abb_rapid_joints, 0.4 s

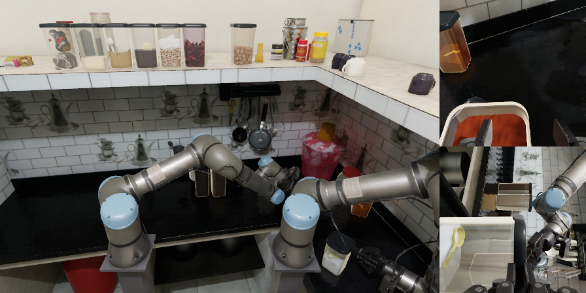R joints -29 -32 106 -78 -69 90, 88 -617 163, 75 66 -4, 2 4 100, 12. L joints 29 -15 57 -175 -126 37, 419 -507 178, -28 -77 -58, -93 37 -5, 64. Camera -644 -30 1058, 88 0 -47, 0 -100 0
T_ROB_R: MoveAbsJ [-29.0,-32.2,106.1,-77.6,-69.0,90.2], vmax, fine, tool0;
T_ROB_R: g_MoveTo 11.6;
T_ROB_L: MoveAbsJ [28.8,-14.5,57.1,-174.7,-126.1,37.2], vmax, fine, tool0;
T_ROB_L: g_MoveTo 64.3;

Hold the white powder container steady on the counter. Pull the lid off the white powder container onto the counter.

T_ROB_R: g_MoveTo 0.0;
T_ROB_L: MoveAbsJ [28.8,-15.4,57.8,-173.8,-125.9,37.4], vmax, fine, tool0;
T_ROB_L: g_MoveTo 87.5;
